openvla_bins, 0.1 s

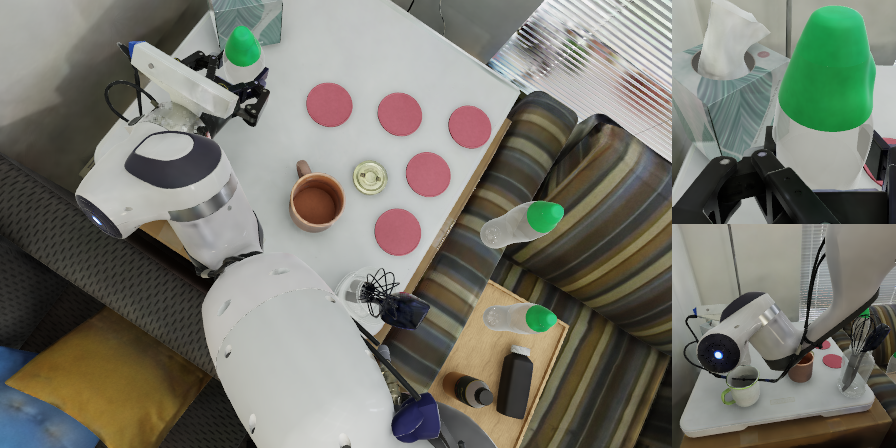R -141 -253 746, 39 -73 57, 87 50 4, 61. Camera 852, 14 -17 -97

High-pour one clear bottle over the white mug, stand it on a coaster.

129 127 122 129 128 129 61
